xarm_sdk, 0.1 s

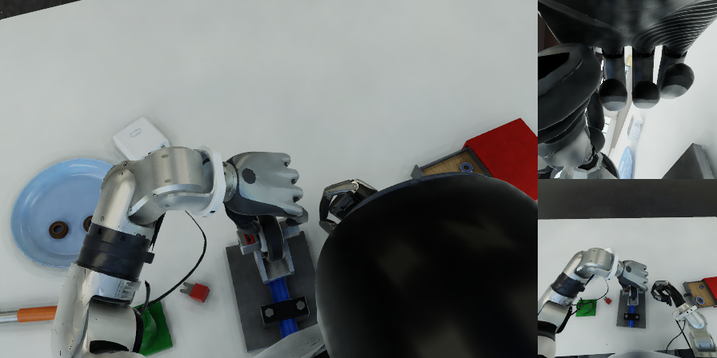R 241 -49 97, 6 100 -3, -100 6 1, 0, tips -1 -82 130, -4 -96 127, 5 -76 88, 19 -80 85, 30 -85 75. L 238 15 128, -1 0 -100, -5 -100 0, 31, tips -3 75 135, -5 119 134, 7 79 84, 22 81 85, 36 82 77. Camera -32 94 714, 48 -14 -86, -27 -96 0
right.set_servo_cartesian([241.5, -48.8, 97.4, 164.3, 88.3, -109.0])
right.set_gripper_position(0)
right.move_thumb(-1.3, -82.5, 129.7)
right.move_index(-3.6, -95.7, 126.6)
right.move_middle(5.1, -75.9, 87.6)
right.move_ring(19.2, -79.5, 85.5)
right.move_little(30.4, -85.1, 75.3)
left.set_servo_cartesian([237.7, 14.7, 127.6, -179.8, 0.5, -3.1])
left.set_gripper_position(311)
left.move_thumb(-2.8, 74.7, 135.2)
left.move_index(-4.6, 119.2, 134.5)
left.move_middle(6.7, 78.7, 84.4)
left.move_ring(21.6, 81.4, 84.7)
left.move_little(35.6, 81.8, 77.0)

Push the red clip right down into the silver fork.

right.set_servo_cartesian([242.2, -50.8, 96.9, 175.4, 87.3, -98.0])
right.move_index(-3.5, -95.7, 126.5)
right.move_little(30.4, -85.1, 75.2)
left.set_servo_cartesian([237.8, 14.8, 127.5, -179.8, 0.5, -3.1])
left.set_gripper_position(359)
left.move_thumb(-2.8, 74.8, 135.1)
left.move_index(-4.6, 119.0, 134.4)
left.move_ring(21.6, 81.3, 84.9)
